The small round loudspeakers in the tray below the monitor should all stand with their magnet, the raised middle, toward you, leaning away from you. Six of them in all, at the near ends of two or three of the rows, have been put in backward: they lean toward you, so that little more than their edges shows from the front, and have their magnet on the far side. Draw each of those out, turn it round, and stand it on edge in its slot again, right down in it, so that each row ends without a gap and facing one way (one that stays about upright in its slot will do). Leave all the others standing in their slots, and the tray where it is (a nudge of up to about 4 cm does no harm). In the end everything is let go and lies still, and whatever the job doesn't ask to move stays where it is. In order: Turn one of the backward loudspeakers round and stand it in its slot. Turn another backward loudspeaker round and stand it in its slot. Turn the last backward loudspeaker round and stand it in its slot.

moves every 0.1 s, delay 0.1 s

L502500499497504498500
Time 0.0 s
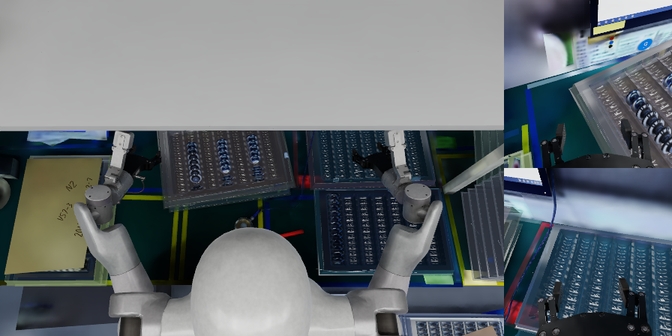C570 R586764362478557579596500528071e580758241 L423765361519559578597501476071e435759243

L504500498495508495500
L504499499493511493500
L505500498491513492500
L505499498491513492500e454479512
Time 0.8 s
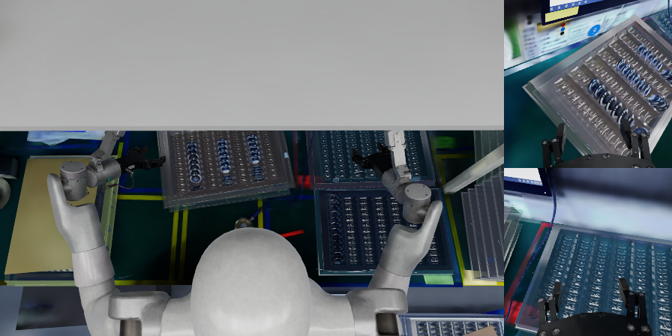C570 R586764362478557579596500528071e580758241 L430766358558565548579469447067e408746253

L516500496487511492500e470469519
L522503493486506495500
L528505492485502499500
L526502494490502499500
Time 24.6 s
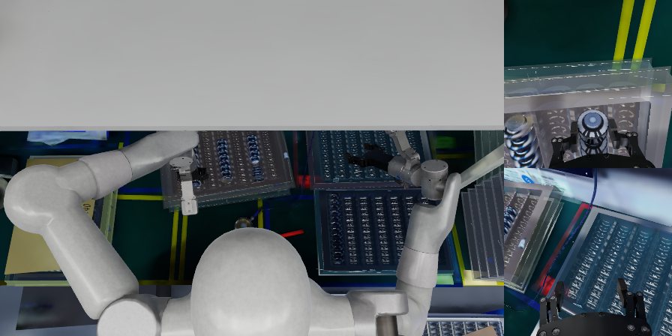C570 R578764361449567554583522552067e600748252 L456787344500600497401500484039e409677302

R490502499488487503500 L501506499e494514498
R486500500488487504500 L501504499
R479498502487489504500 L500502499500500499515
R473499502486490503500e515469534 L499502499500500500515
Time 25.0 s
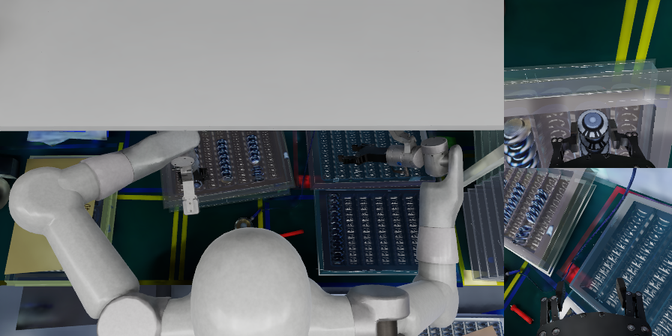C570 R571766359435570529569538561065e612737262 L457789344500600496401500484040e409681302

R469499501489494500495 L499501499500500500511
R472500502491498497495
R465500500492498498500
R466502501494503495500e524447518 L499496500503500500500
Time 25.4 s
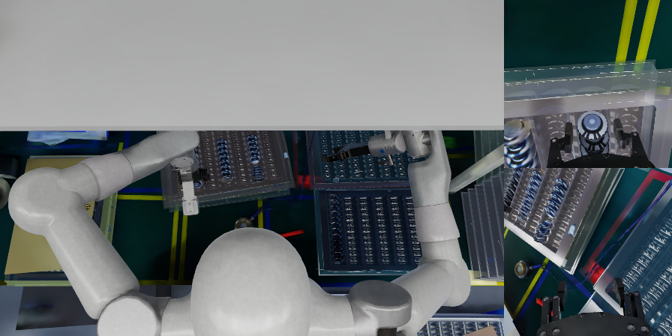C570 R557766359432573512563549560061e614729273 L457790344500600496401500484052e408681301

R470505500494508490500e522446518 L499492500506500501500
R465507497493510488500e514451521 L499489501506500501500
R460510494493513485500e503467522 L495487500508500501500e484498487
R458511493493515482500e495478525 L491486501512500501500e479498483
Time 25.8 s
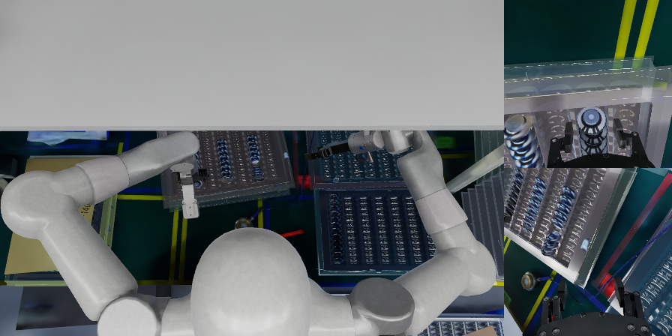C570 R545767360438577514570547553061e618717279 L455786344498600507401499484052e405679298

R462511490493513483500e493482525 L495489499509500500500
R457513487493514481495e486485531 L491490499509500501500
R454513487494515479495e479487537 L484489500513500502500
R464510487495512483500e481490531 L488493498508500501500
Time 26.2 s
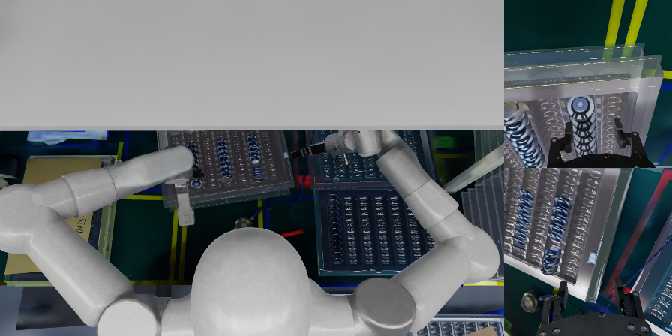C570 R535769361450584519582539542058e616713285 L452782344496598521401500484052e398678292

R464510486496512482500e473494535 L485494497508500501500
R462508491498510483500e465498537 L476491500512500501500e475509470
R469502495500504491500 L483494497507500500500e480510475
R474503499500503493500 L489496497504499500500
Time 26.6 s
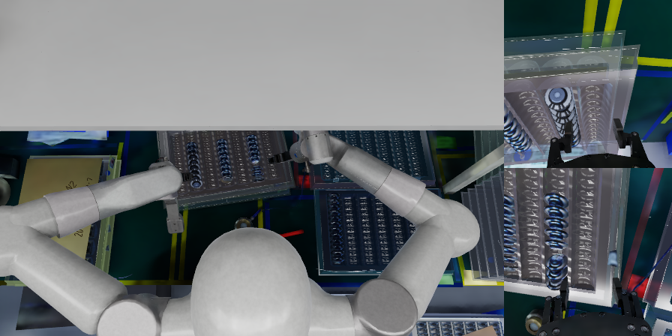C570 R522773357474594522594520526056e605711297 L444779344494594534401500484052e391679283

R476506500500505491500 L490494499504500500500
R473505498500504492500 L490495499503499500500
R480504498499503494500e476489518 L493496500503500500500
R484503499499502496500e481486516 L497498500
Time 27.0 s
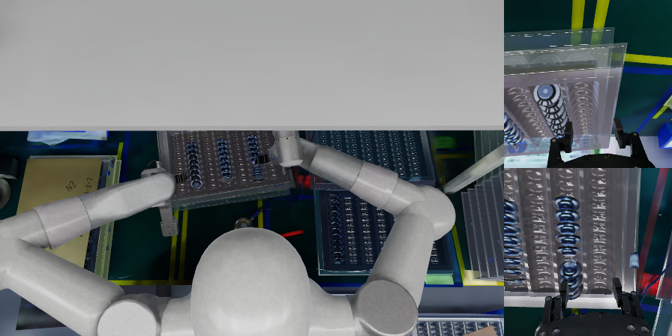C570 R512777355487597522598509518056e593712305 L440777343494591540401500484052e387680277

R489500503501501496500
R490502501500501496500
R491503499499501497500
R492502499e490490507
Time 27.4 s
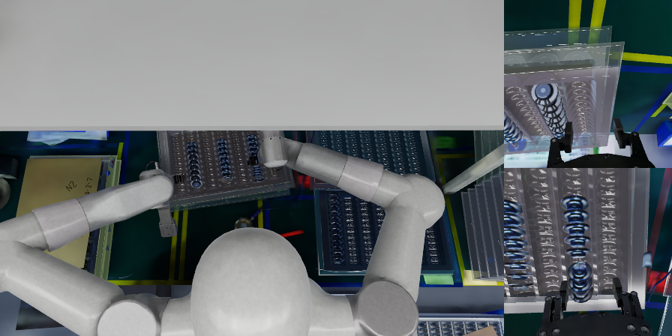C570 R508777356493597523599503516056e587708309 L440777343494591540401500484052e387681276

R494502500500500498500e491489507 Le499505499
R496500503501501497500 Le499505499
R494501500500501498500
R495502499499500498500
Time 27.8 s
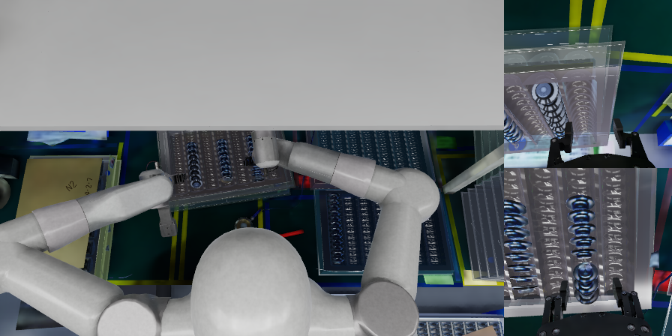C570 R506778356496597523599501516056e583707311 L440776343494591540401500484052e387681276

R497501499
R497500499
hold
hold
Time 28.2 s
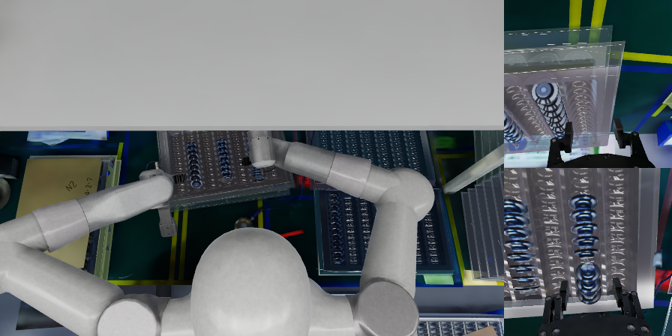C570 R505778356497597522599500516056e582708311 L440776343494591540401500484052e387682276

hold
hold
R500506500
R500511499499500500500
R500516497497499499500
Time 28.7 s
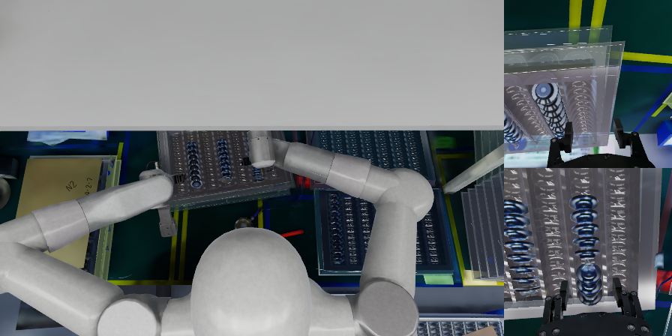C570 R505780356497598522599500515056e581709311 L440776343494591540401500484052e386682276

R499519498496499499500
R499520499
R500520499498499500500
R501515498
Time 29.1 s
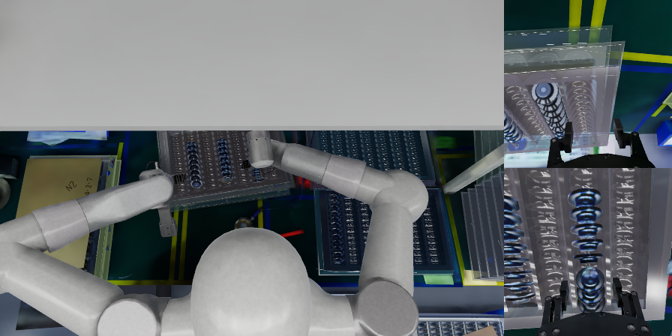C570 R505787355497598518599500517056e579711311 L440776343494591540401500484052e386682276

R501510499
R500505499500500500468
R500502499500500500468
R499501499500500500480
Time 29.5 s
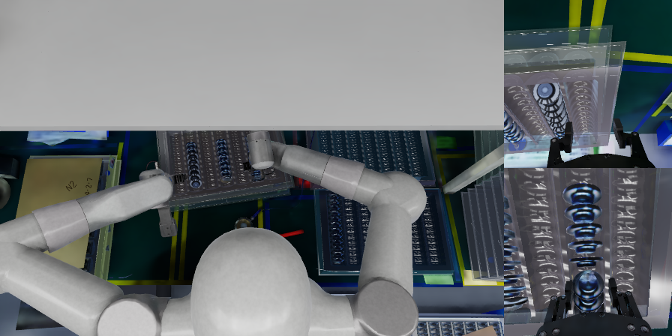C570 R505789355497598517599500517039e579712311 L440776343494591540401500484052e386682276

R501502499500500499486
R501502499500500499486
R501501499500500500486
R501496500501500500490
R501490500503500500490
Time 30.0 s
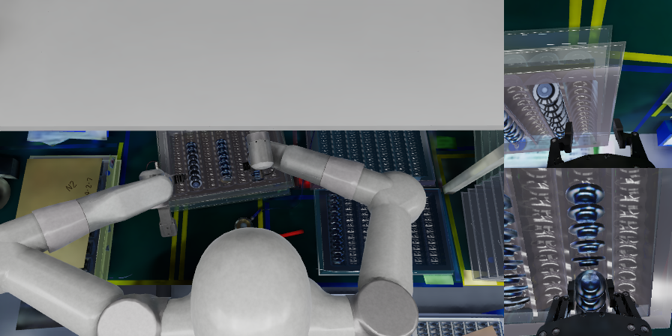C570 R505789355497598518599500517039e579712311 L440776343494591540401500484052e386682276

R500483501505500501490
R499478503507500501490
R499477505508500501490e510487501
R499479505509500502490e510486501
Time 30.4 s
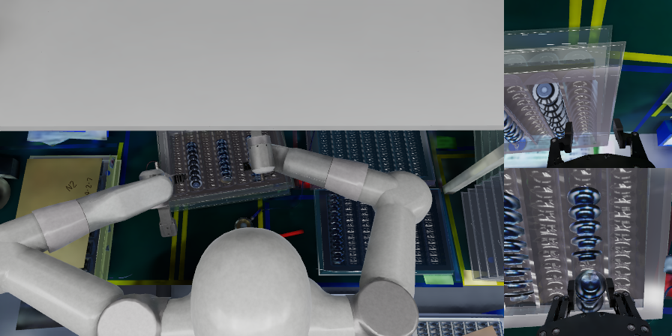C570 R505784355496597524599499517039e582710311 L440776343494591540401500484052e386682276

R500487505507483496490
R500494502503467490490
R500496503503457487490
R500496504503451485490
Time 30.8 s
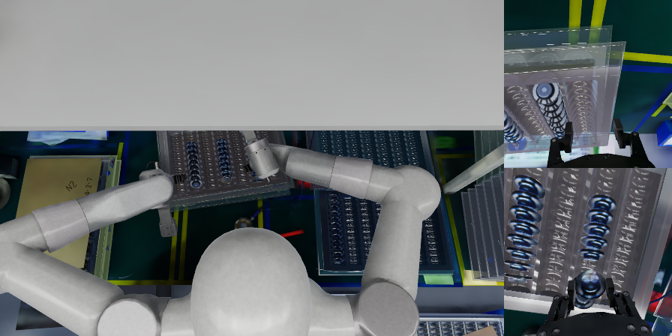C570 R505780355494595530581487557039e583703312 L440776343494591540401500484052e386682276

R501496503503450483490
R500496502503449483490e490461508
R499497500502446483490e479424511
R504495502504436478490e467404508
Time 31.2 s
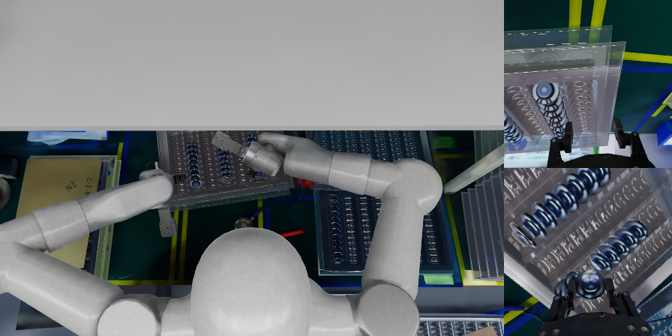C570 R503781355492595530534474591039e580694314 L440776343494591540401500484052e386682276

R509493502505426473490e459403502
R516494501506419468490e458413497
R523495500506416464490e462430493
R526495500506420464490e471451492
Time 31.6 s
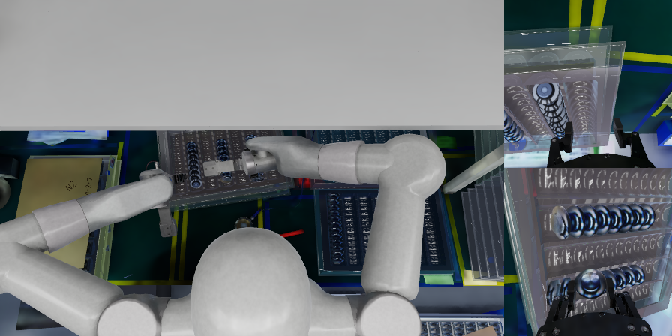C570 R499781356486594531467466588039e572675315 L440776343494591540401500484052e386682276

R522495501506427468490e480469493
R513496502505436474490e488483496
R503497502504450482490
R499497501503456486490
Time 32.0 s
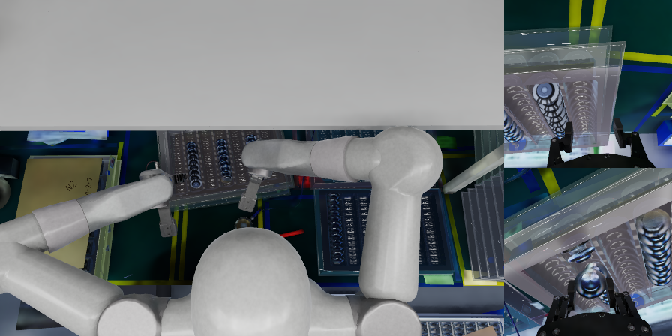C570 R505780355494595530400493504038e565664313 L440776343494591540401500484052e386682276

R499497501502476492490e503501500
R499497502501495498490e509507502
R497500499
R497498500
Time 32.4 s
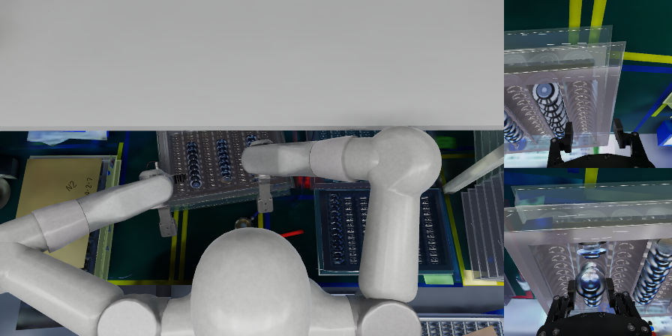C570 R506780356495595531401501483038e564663313 L440776343494591540401500484052e386682276

R497498501
R498498501
R499498500
R499499500
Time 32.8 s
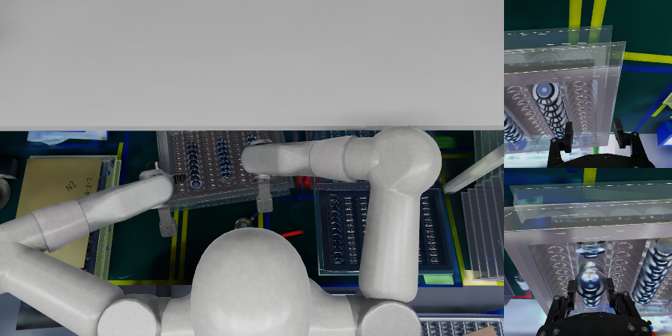C570 R505779356495595531401500483038e564664313 L440776343494591540401500484052e386682276

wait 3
R499502502496500500490
R498505504492500499490
R498509507493501499490e505526507
R498513506495500499490e508531508
R499518502492501500490
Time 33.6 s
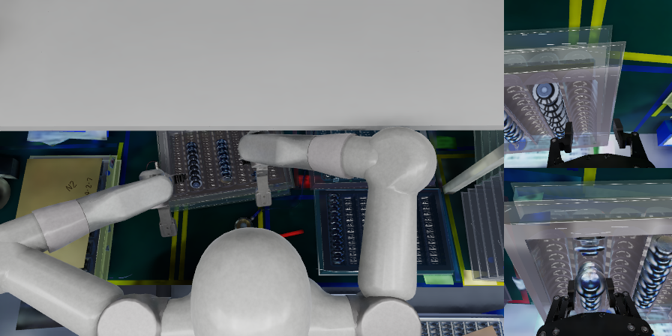C570 R504782358497598522402501482038e564670315 L440776343494591540401500484052e386682276

R499517501490501499490
R498514502490501499490e495527505
R498512501490501499490e495530504
R499510499493501500490
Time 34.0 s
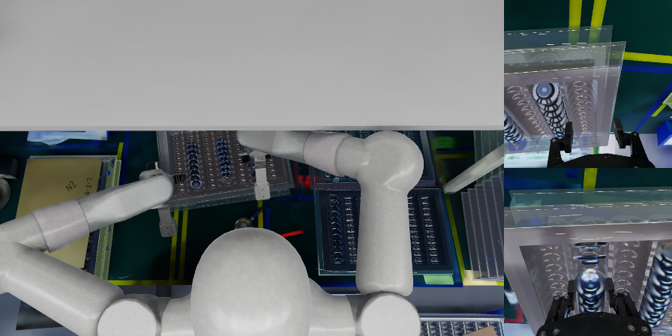C570 R504787359499600507402500483038e563679317 L440776343494591540401500484052e386682276

R499506499
R499503498499500500514
R499503498499500500514
R500502498500500500511
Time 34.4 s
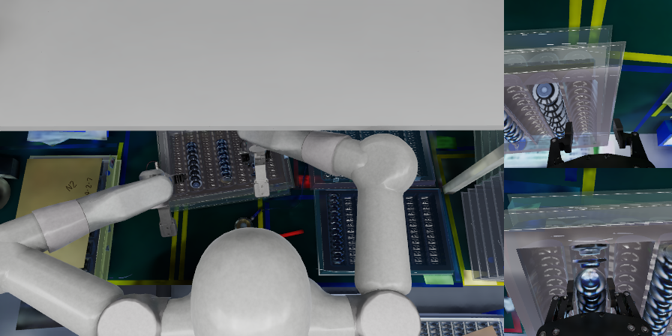C570 R504788359499600505402500483049e562682317 L440776343494591540401500484052e386682276

R500501499
hold
hold
hold
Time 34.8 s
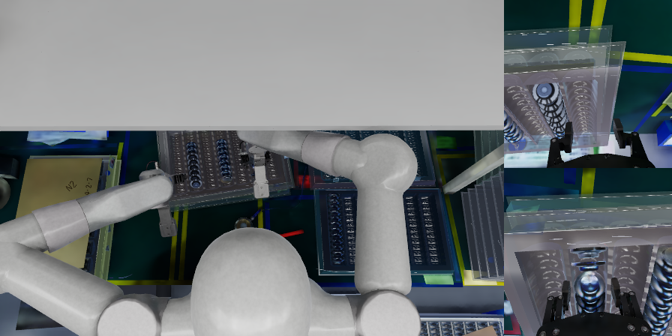C570 R504789358499600505402500483051e563682317 L440776343494591540401500484052e386682276

R501498498
R502496494499500500500
R502496490e510503500
R502498489e512505500
R500501488
